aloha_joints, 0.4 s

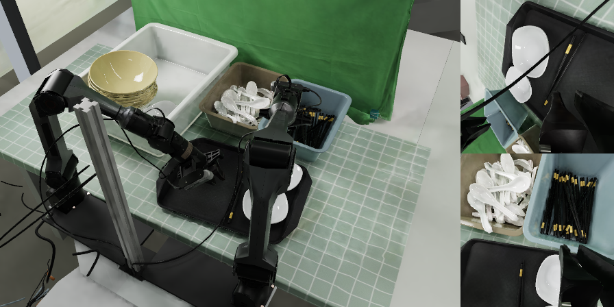R joints 14 100 -79 4 43 -2, 430 -170 159, 48 17 -86, 29 -96 -3, 21. L joints -65 95 -59 13 20 74, 196 -79 102, 31 -52 -80, -42 68 -60, 27. Camera -449 -484 1009, 60 34 -73, 49 -87 0
[-1.127, 1.661, -1.023, 0.229, 0.351, 1.290, 0.27, 0.245, 1.738, -1.387, 0.073, 0.757, -0.036, 0.21]

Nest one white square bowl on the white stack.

[-1.170, 1.746, -1.062, 0.308, 0.282, 1.207, 0.28, 0.210, 1.692, -1.336, 0.018, 0.775, 0.033, 0.22]
